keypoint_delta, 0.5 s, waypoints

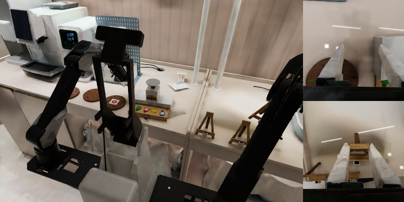R 513 460 619, 13 80 59, 84 23 -49, 31. L -137 575 942, 30 87 38, 93 -19 -31, 63. Camera 652, 0 59 81, 100 0 0

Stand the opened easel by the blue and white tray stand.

R529551427516534450505510469 L466525494467527482460497499
